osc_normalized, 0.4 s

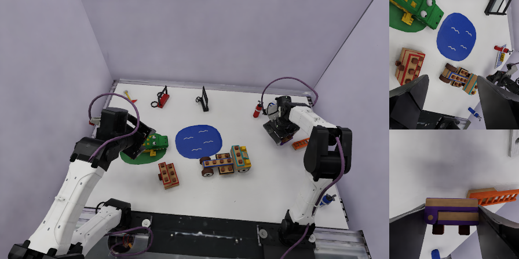R 411 -349 61, 24 -23 -94, 50 -80 33, 63. L 241 231 244, 69 -12 -72, 58 -49 65, 73. Camera -135 50 882, 56 2 -83, 7 -100 3

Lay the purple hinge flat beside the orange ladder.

[-0.100, 0.011, -0.027, -0.063, 0.342, 0.261, 0.51, 0.000, 0.000, 0.000, 0.000, 0.000, 0.000, -0.62]
